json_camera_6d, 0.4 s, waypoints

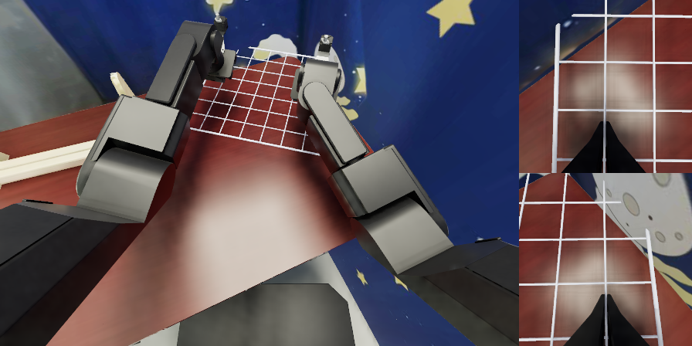R 140 -205 602, 16 -14 98, 97 22 -13, 2. L -101 -259 632, 11 5 99, 97 21 -11, 2. Base. Camera 476, 0 -51 -86
{"right": {"position": [0.140, -0.205, 0.602], "rotation": [0.199, -0.966, -0.167, 0.966, 0.222, -0.131], "gripper": 0.002}, "left": {"position": [-0.101, -0.259, 0.632], "rotation": [0.216, -0.976, 0.030, 0.971, 0.212, -0.115], "gripper": 0.002}, "base": [0.000, 0.000, 0.000]}

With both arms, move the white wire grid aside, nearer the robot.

{"right": {"position": [0.165, -0.099, 0.513], "rotation": [0.116, -0.975, -0.191, 0.985, 0.137, -0.101], "gripper": 0.000}, "left": {"position": [-0.081, -0.131, 0.536], "rotation": [0.097, -0.995, 0.033, 0.991, 0.094, -0.093], "gripper": 0.000}, "base": [0.000, 0.000, 0.000]}
